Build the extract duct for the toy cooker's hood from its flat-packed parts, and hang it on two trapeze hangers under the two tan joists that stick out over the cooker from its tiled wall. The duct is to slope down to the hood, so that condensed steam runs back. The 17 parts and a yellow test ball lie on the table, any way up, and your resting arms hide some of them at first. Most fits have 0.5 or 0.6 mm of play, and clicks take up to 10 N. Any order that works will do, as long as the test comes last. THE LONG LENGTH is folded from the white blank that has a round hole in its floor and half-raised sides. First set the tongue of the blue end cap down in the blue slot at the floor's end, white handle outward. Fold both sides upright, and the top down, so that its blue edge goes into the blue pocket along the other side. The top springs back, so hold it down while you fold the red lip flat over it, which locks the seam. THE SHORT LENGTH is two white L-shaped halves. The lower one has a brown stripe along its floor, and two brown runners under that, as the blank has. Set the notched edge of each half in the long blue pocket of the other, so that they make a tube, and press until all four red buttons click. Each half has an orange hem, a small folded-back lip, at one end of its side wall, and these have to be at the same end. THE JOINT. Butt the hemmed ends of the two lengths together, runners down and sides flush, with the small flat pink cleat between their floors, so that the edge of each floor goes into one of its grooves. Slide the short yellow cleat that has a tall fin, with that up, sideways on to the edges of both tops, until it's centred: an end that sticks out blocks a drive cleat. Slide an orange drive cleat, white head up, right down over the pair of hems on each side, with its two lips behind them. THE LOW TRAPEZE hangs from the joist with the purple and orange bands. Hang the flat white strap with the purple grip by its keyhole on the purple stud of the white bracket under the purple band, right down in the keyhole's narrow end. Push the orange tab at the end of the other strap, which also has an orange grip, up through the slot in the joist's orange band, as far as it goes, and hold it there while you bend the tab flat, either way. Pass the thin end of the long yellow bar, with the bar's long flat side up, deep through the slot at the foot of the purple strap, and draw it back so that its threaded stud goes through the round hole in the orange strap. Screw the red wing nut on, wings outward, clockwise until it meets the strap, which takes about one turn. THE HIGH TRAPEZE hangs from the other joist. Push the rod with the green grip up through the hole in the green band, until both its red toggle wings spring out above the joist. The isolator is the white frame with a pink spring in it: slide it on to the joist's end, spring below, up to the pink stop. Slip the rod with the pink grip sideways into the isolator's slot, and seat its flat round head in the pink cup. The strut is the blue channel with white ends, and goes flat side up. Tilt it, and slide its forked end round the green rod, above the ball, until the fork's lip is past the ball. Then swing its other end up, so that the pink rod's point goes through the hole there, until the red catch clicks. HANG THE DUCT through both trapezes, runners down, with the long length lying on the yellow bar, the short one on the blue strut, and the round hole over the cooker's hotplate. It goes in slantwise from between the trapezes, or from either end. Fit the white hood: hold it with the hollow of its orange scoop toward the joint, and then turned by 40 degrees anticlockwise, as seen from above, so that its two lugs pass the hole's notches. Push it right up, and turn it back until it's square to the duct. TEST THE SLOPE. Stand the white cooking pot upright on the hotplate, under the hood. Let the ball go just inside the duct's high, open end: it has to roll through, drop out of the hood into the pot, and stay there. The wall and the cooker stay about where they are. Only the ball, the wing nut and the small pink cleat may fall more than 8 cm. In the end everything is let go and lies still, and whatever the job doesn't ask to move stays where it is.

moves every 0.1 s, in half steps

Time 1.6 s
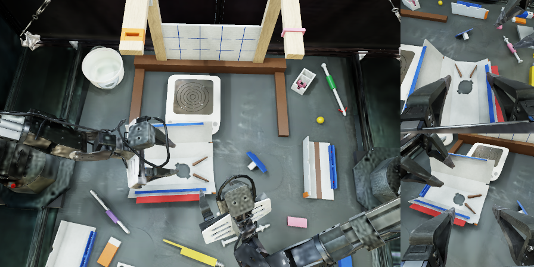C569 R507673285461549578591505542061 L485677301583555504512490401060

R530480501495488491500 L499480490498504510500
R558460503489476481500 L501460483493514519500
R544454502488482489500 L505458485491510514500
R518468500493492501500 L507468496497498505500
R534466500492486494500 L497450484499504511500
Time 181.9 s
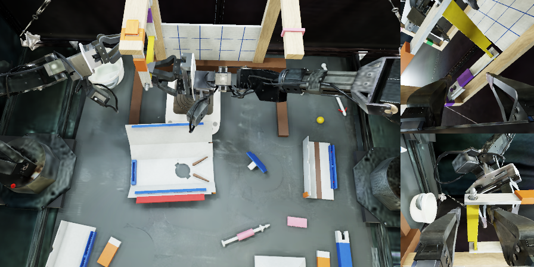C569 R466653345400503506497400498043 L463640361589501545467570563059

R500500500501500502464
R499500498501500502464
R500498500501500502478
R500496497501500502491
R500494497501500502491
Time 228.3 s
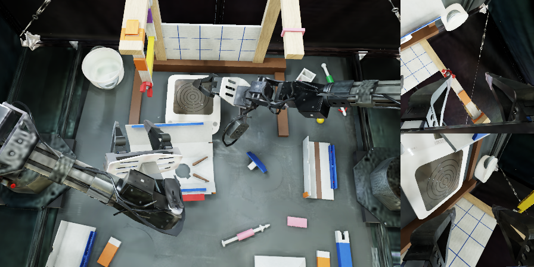C569 R501677350424554537437424481059 L462651313456531585416452474057

R564568473496498453500 L483488478484468466500
R544550478495498467500 L488488486487480476500
R547548475494498468500 L488488486489480478500
R559554470493496464500 L488488484489476472500
R547546475495496470500 L488488486490480477500
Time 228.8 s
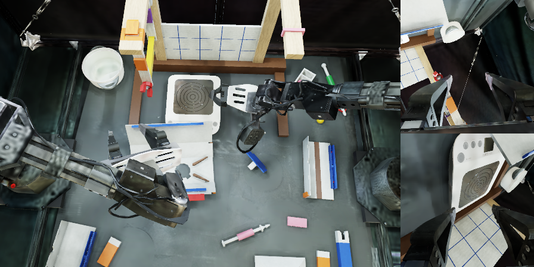C569 R512686347440572534421441484059 L460650309449544574414466462057

R551544474491494468500 L488488486487480476500
R563548469487492464500 L486486483486476472500
R553542472488494471500 L491488487489480475500
R558538476484498469500 L490486485488478474500
R574540478481498466500 L489488481488476471500
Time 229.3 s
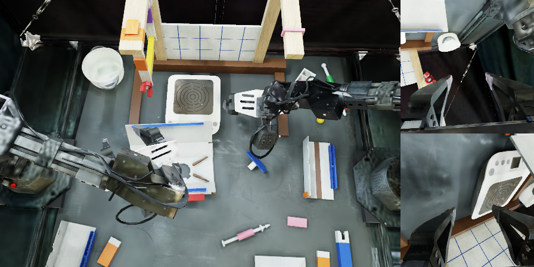C569 R522691342453584527412455486059 L458649306447556564416476452057

R562536483485496471500 L491488487489482478500
R566528488481500472500 L493488485489480475500
R576526484475500469500 L491488481487476469500
R562522489481500475500 L491488487489482475500
R561516500480506477500 L493488485488480474500
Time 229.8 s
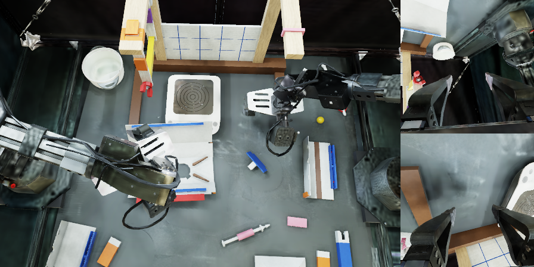C569 R537695340473595513404474493059 L456647301449569551422487439057

R568508508476510476500 L491488481487476469500
R553508509480508480500 L493488485489480475500
R554502522483514483500 L494490484487482476500
R556498531483520483500 L493490480488478474500
R549498529485518486500 L494488484489480475500
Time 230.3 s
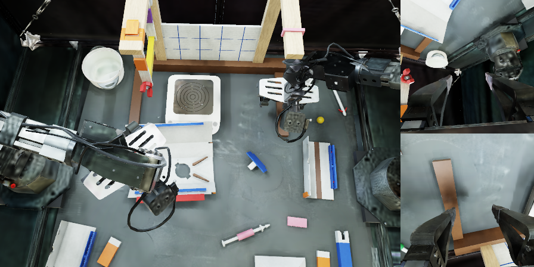C569 R550693344486599503401485509059 L454646298455580539431496428057

R551498538488522486500 L493490485489480475500
R555498542488524486500 L491490484488478474500
R548500540489522488500 L490492485489480478500
R551502546492524488500 L490494485489480478500
R553504546492526488500 L489494481487478476500
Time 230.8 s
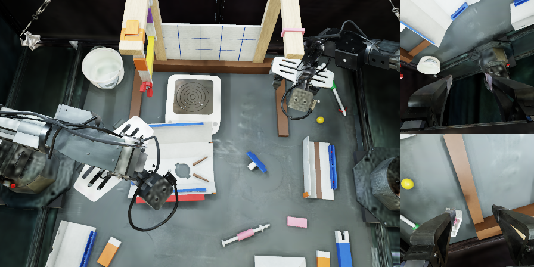C569 R560690354491600500405492529059 L453644294464589527442502418057

R548510543492524488500 L491496484489480478500
R552508548495526488500 L491494484490480477500
R555508548495528488500 L490494482489478475500
R549508545495524488500 L491494484489480478500
R553516546495522488500 L491494481487480476500
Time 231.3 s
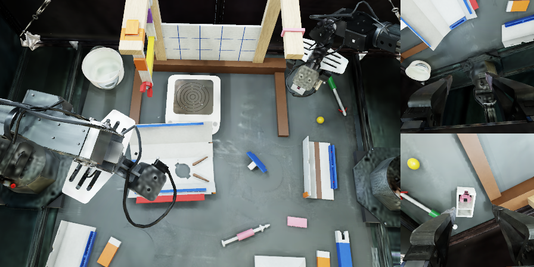C569 R572688365497600501413497550059 L451642291476596517457505410057

R553520546496520490500 L493496480489478475500
R546520537498516491500 L493496482489480478500
R540528531496508493500 L494496481490482479500
R531536526495500494500 L494496481490484479500
R527538522495498497500 L496496480490486479500
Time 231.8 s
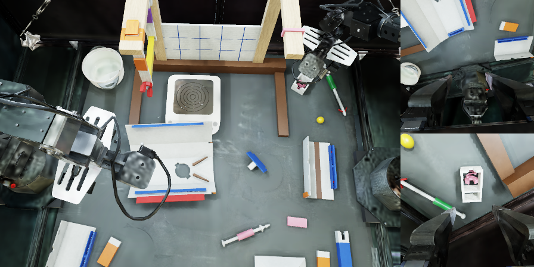C569 R580690372500600502419499559059 L450641288490599509472505404057

R521532518495496497500 L496498483493488485500
R514526509495496497500 L494500481491486484500
R504520502495496497500 L493498480490482479500
R500518500496496498500 L494498478490484479500
R500518500496496498500 L494498478490484479500
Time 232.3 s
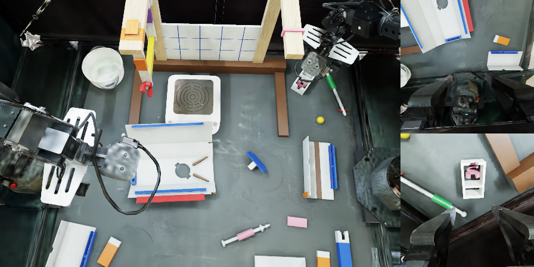C569 R582691374500600502420499560059 L448639285503600503485504401057

R502518499495496497500 L494498478490484479500
R503518497495496497500 L494498481490484479500
R500512497497496497500 L498500486493488485500
R502508499 L501502489496494493500
R502504499 L502504493
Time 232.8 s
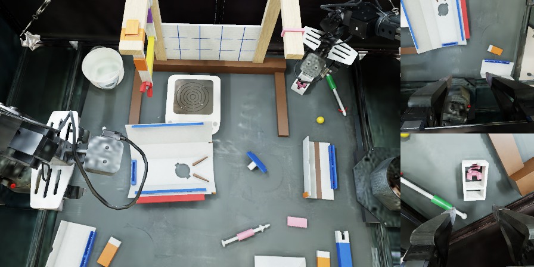C569 R583693374501600500419501558059 L447638283514599500495500400057

L503506495
L503504495
L503504495
L502504496
L500502497
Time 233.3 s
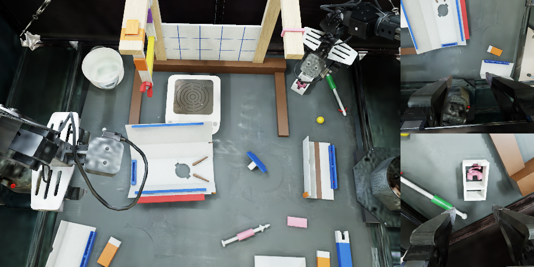C569 R583694374501600500419501558059 L447639283514599500495500400057

hold
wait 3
R493514495
R489526494
R489524494
R492524491
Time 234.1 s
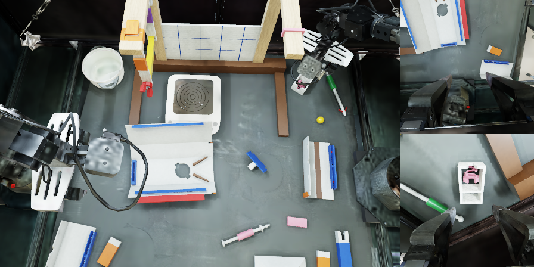C569 R581696375501600501418500557059 L447639282514599499495500400057

R494528487
R494528487
R497522487
R501520489
R502520490
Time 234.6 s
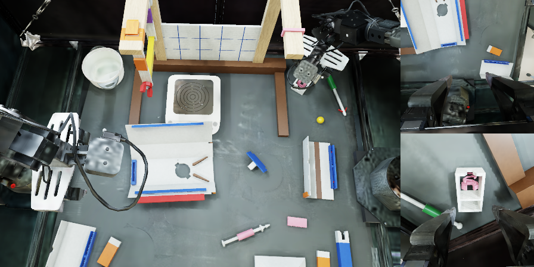C569 R579700374501600501418500557059 L447639282514599499495500400057

R502522490
R502524490
R502522490
R501516489
R501510489
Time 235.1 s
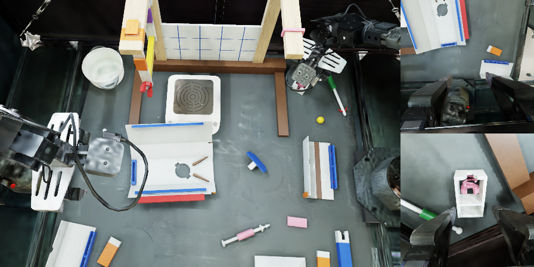C569 R579703374501600501418500557059 L447639282514599499495500400057

R502506490
R502506490
R501506492
R502506490
R501504492
R502502496
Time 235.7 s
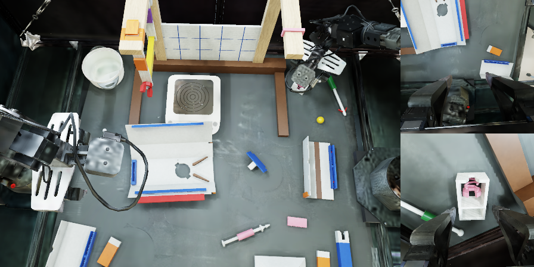C569 R579703373501600500418501558059 L447639282514599499495500400057

hold
hold
hold
R500500500503500500467
R500500500503500500467
R500498500501500502480
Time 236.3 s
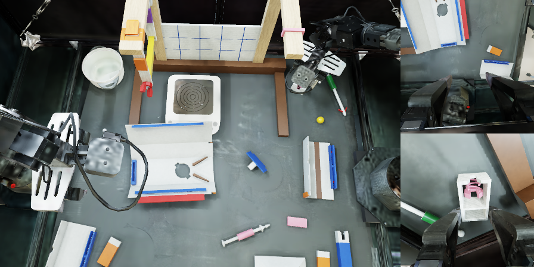C569 R580704373502600500419501558040 L447639282514599499495500400057

R500498500500500500487
R500498500500498500488
R500498500500500500488
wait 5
R499478498 L529494509503510492500
R497456497 L558490521508520485500
R497452497 L564486524508520482500
R493452482507498499490 L570480526509520479500
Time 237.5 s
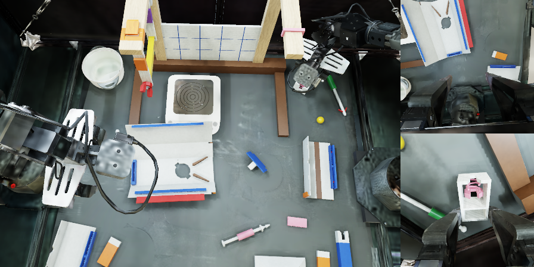C569 R580699371502600500418502558039 L455639285520598501484505401057

R485450471514498498490 L579476530510522478500
R486460462513496497490 L569476527509518479500
R486466451515494495490 L567476529509518479500
R487466442517494496490 L570478526509522479500
R483464438519494494490 L570476526509520479500
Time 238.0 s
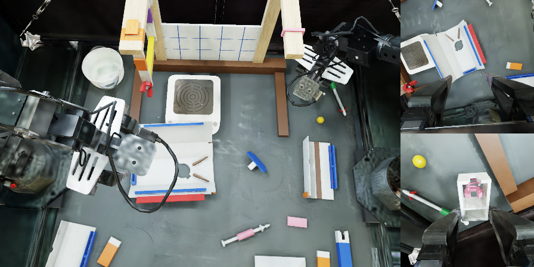C569 R576690361505599511417498555039 L469636290533594503468515407057

R480460438520492493490 L572474530507520478500
R483460438522492492490 L571474533507522478500
R484456439523492490490 L571474536507520478500
R482454446525490489490 L572474540507520478500
R479450452526490488490 L574472542509522477500
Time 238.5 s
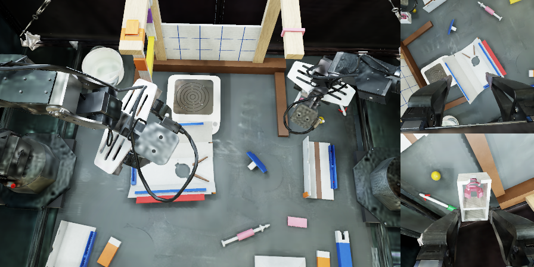C569 R571680347509595529414493550039 L484633297546589502454526415057

R480452459526492488490 L569472543507520478500
R481452466526492488490 L569470546507518478500
R482452470528492489490 L570470550507520478500
R481448475528492489490 L572470552507520478500
R485464486520494493490 L547474536504512483500
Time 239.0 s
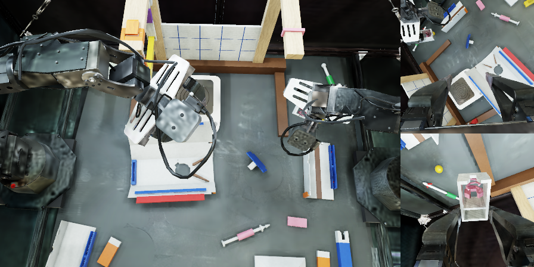C569 R567670338514587547410492542039 L498631308557582499444538426057

R480460489519494494490 L547474536504512483500
R477450486523494493490 L555470539504518480500
R472444477527492492490 L566468554504518478500
R476458484520494496490 L547472542504510483500
R476456484522494494490 L547468539503512482500
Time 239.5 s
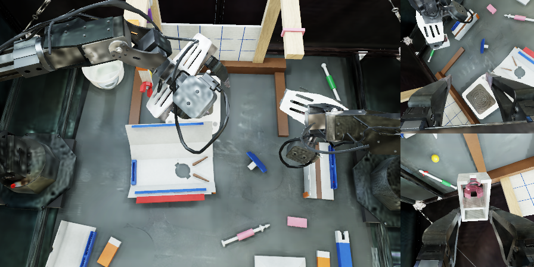C569 R564662334515579560407491536039 L508630316564577496440546434057

R473444481527494492490 L554466541506518479500
R469444477527492492490 L552468545504516480500
R465442472531490489490 L546466553503510482500
R462436469535492488490 L542466554504510483500
R469446474529494491490 L531470545504508486500
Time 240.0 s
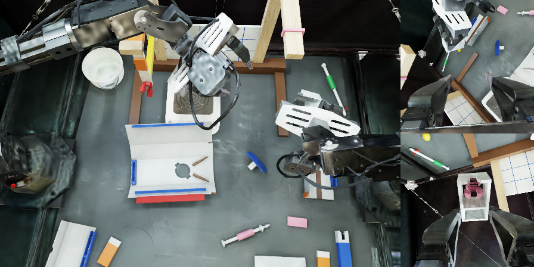C569 R559649327516563576404490528039 L519628326570571490437555446057

R466444474529492491490 L521470551501504489500
R465438472533492490490 L516472558499502490500
R469444474529494491490 L510472555501500492500
R467442471530492492490 L506472559499500493500
R465436469532492491490 L504470560499500493500
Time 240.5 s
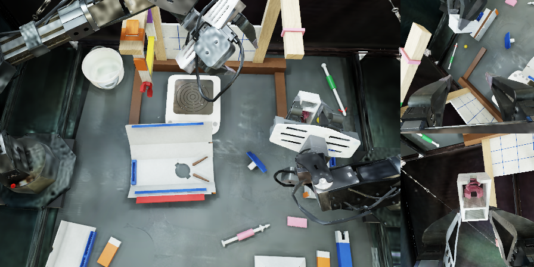C569 R553638320515545588402492520039 L522627338571569488436556447057

R469446474529494491490 L502472554499498493500
R466440474531492489490 L499470533501498492500
R463430476535490488490 L501470510499500493500
R469444482529492493490 L502470499500500494500
R469446498529492493490 L502472496500500494500
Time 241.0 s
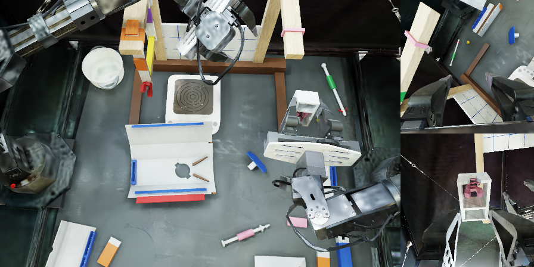C569 R548626315511524596401496512039 L522627344571569488437556447057

R471444515529494491490 L499472498502500493500
R472444519529494491490 L500472497500500494500
R481462514520498496490 L497474497500500494500
R483470514516498497490 L499476498
R483472517516498497490 L497484497
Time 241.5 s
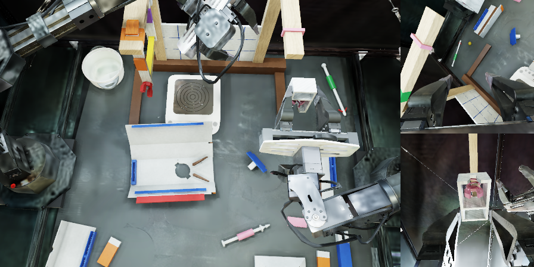C569 R544617317507510599400499507039 L523625343572568488437557447057

R483472520516498497490 L497488500
R486474520513498497490 L497492500
R488478516512498495490 L497494500
R489480515511498498490
R491482514511500498490
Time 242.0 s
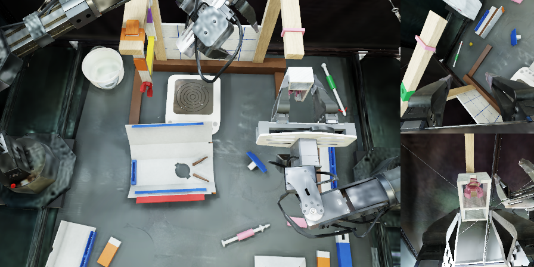C569 R542613320505503600400500505039 L522624343573567488438558447057

R492482515510500496490
R493484514510500496490
R495488510507500496490
R495492507506500498490
R497496505
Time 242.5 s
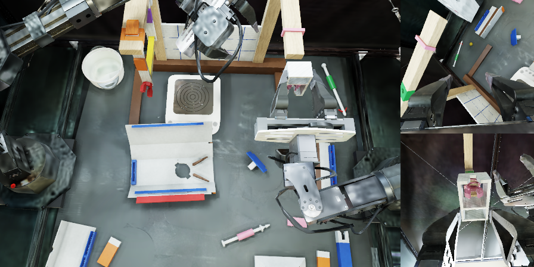C569 R541612321504500600400501504039 L522624343573567488438558447057

R498496504
R498496504
R498494504
R498496504
hold
hold
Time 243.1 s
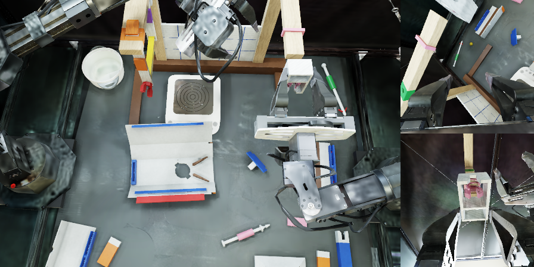C569 R541611322504499600400501504039 L522624343573567488438558447057

hold
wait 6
R498502501501502504490
R497504503501502507490
R499502508499502508490
R501500513
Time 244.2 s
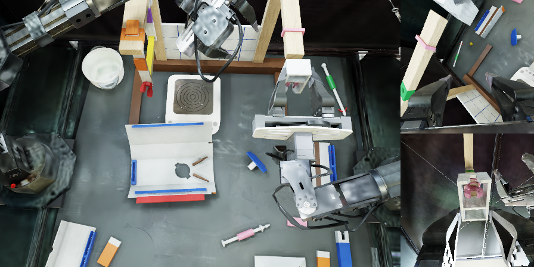C569 R541612323505498600400500505039 L522624343573567488438558447057

R499500508
R498498504
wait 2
R501496502
R501496504
R500496506
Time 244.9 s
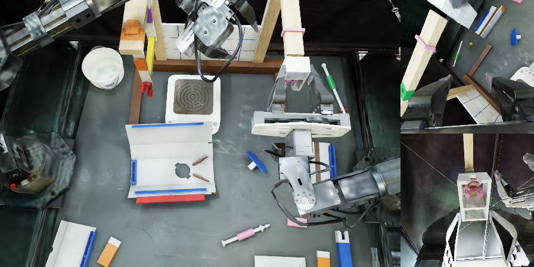C569 R541612324505498600400500505039 L522624343573567488438558447057

R501494507
R501496504
R500496503
R500496500
R500494500
R503496500
R503496500
hold
R503496500
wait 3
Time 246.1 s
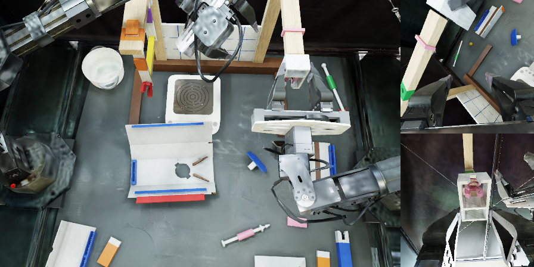C569 R541612325505498600400499505039 L522624343573567488438558447057

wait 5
R498500501
R500500503
R500500503
R498500504
R500500503
hold
hold
hold
R501502504
R501500504
R502500506
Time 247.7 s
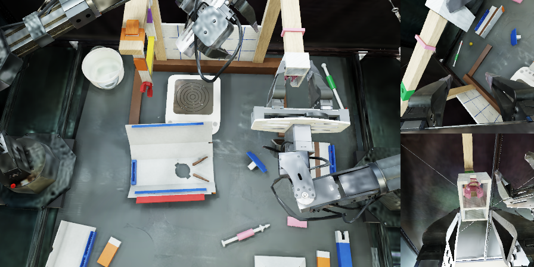C569 R540611326505498600400498505039 L522624343573567488438558447057

R504502507
R501502507
R501502507
R501502507
R502502509
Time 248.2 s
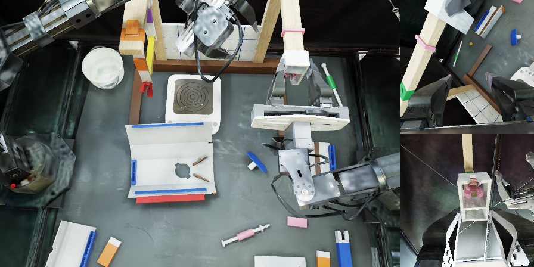C569 R540612327505498600400498505039 L522624343573567488438558447057

R504502510
R502502509
R502500509
R501500507
hold
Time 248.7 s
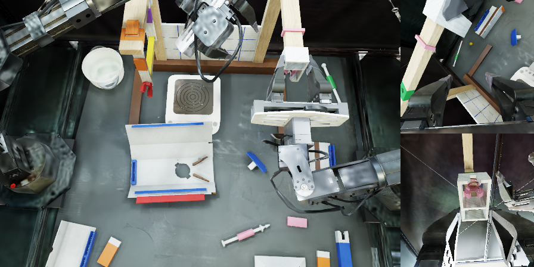C569 R541612329505498600400498505039 L522624343573567488438558447057

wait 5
R502500506
R504500510
R502500511
R502502511
R503500513
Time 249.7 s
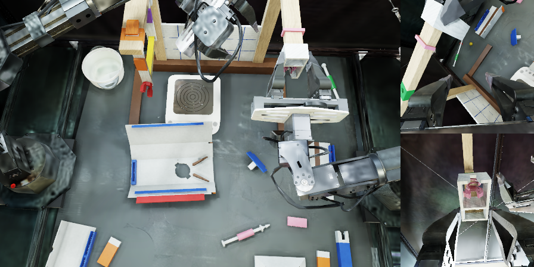C569 R541612331505498600400498505039 L522624343573567488438558447057

R502502511
R502502511
R503500513
R503502513
R502500511
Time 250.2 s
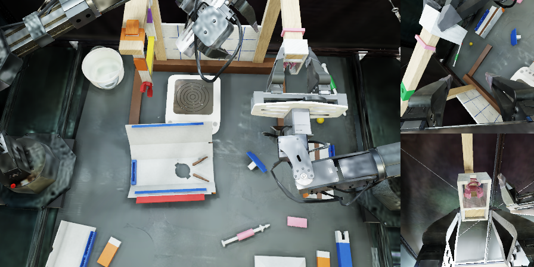C569 R541612333505498600400498505039 L522624343573567488438558447057

R503500513
R503500513
R505500515
R503500513
R503502513
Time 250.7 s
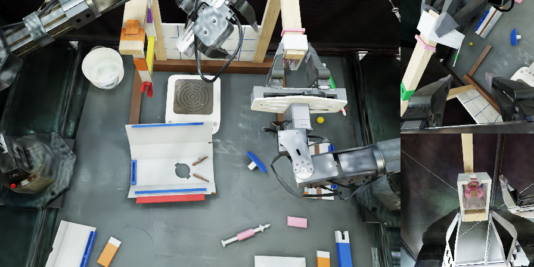C569 R541612335505498600400498505039 L522624343573567488438558447057

R505498515
R501500513
R503500513
R503500513
R502500511
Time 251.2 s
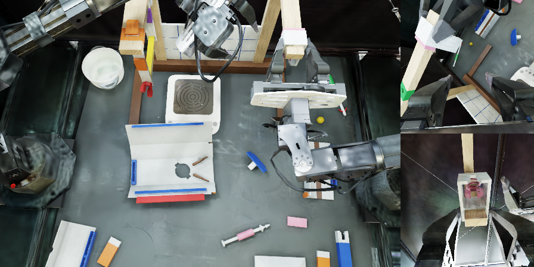C569 R541612337505498600400498505039 L522624343573567488438558447057

R502500509
R502500509
R502498509
R502498509
R504500510
R504500510
R502500509
R502500509
R502500509
R502500509502502499514
R502500509502502499514
R504500507500502500510
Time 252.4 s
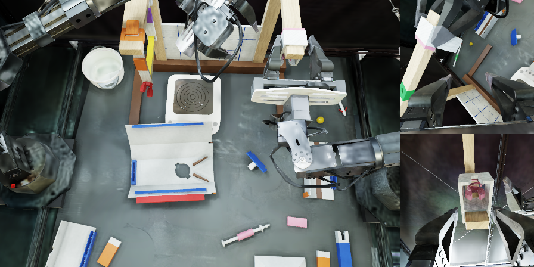C569 R541611339506498600400498506051 L522624343573567488438558447057

hold
R496502495
R499500496
R499502496
R497502497
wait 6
R497502476 L499498472
R496502450 L497502442
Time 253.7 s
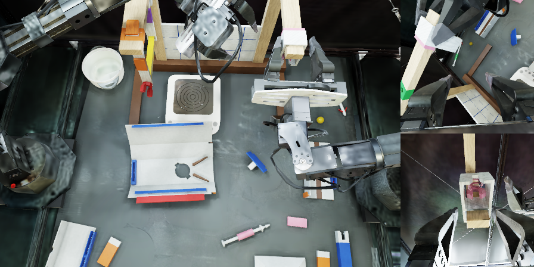C569 R542611337506498600400498506052 L522624342573567489439558446057

R496500453 L499500438
R495498449 L494502429
R494500444 L486506430500496503500
R493500456 L487502445
R498482470497500500500 L477508443498494507500
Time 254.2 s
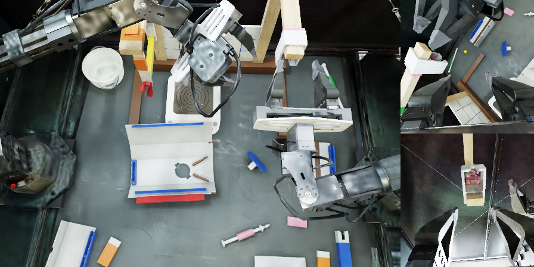C569 R541611326505498600400499505052 L520624327573568489439557445057

R507464486494500500500 L460512445495488510500
R508462491 L464512452495490510500
R514448498494498502495 L458512452496488511500
R518434508491498502495 L448520452495482515500
R523422514488498505500 L441520448494480518500
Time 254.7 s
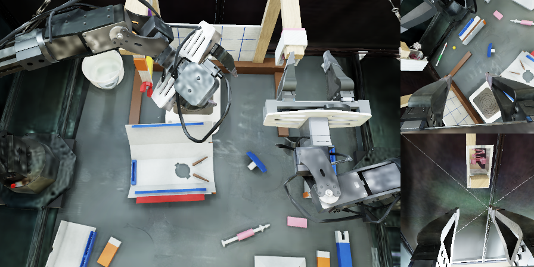C569 R544602325504503600400502504048 L510625317568573494442548434057

R527422519487498503495 L439520445494482518500
R531424523484498503500 L438522448493480519500
R535426528484500503500 L438524450493480519500
R543456534480498504500 L435526450494480521500
R553486539476496503500 L435526450494480521500
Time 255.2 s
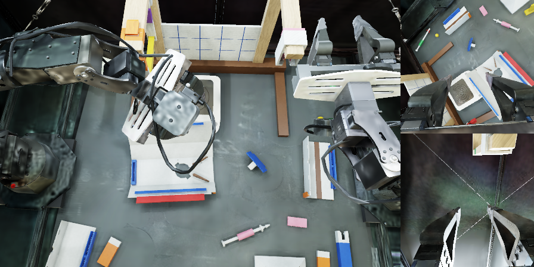C569 R551589330501515599400502501044 L496628305558581499449535421057

R554500541473494500500 L437524454496482520500
R550528539475494498493 L439526457496482520500
R546550537476496497493 L439526463493480519500
R544564536475496495500 L439526463493480519500
R544568536476494494500 L441524469496480520500
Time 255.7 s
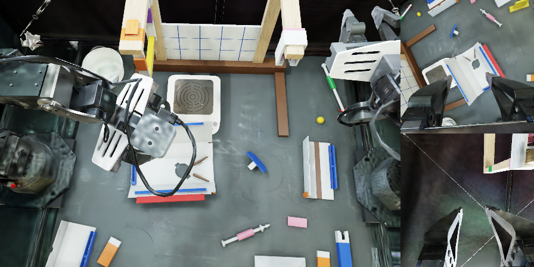C569 R563596338497534594400502496037 L482630296547588501460523411057

R544568533478494496500 L440526470496482520500
R543570534478494496500 L439528473496482522500
R525550523483498496500 L463522485498488515500
R525548523485498498500 L464522486499488514500
R529558525480496496500 L454524484496482517500
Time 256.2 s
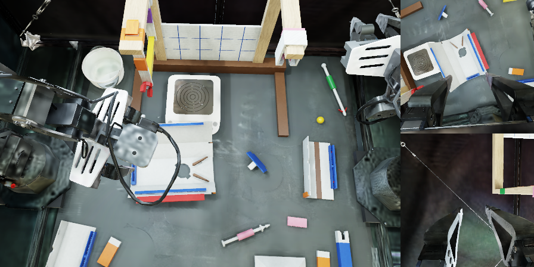C569 R572607343494547588400503492037 L470633291537593501470513406057

R542568533478496496500 L442524479496480520500
R528548523485498498500 L461522486500490516500
R525550523485498498500 L463522487500488516500
R527560525480494496500 L456524486497484518500
R540568534478496496500 L445526479496482520500
